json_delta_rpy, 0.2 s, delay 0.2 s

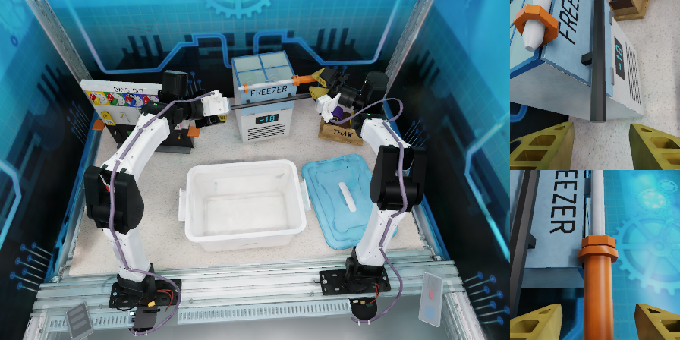R 529 -221 296, 59 81 0, 0 0 100, 46. L 475 64 253, 47 -72 -51, -81 -13 -57, 37. Camera -183 2 945, 53 -3 -85, -5 -100 0

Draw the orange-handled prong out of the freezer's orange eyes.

{"right": {"position": {"x": 3.0, "y": 5.4, "z": -0.5}}, "left": {"position": {"x": 3.4, "y": -5.1, "z": -3.6}, "rotation": {"roll": -0.2, "pitch": 0.1, "yaw": -0.4}, "grip": 0.39}}
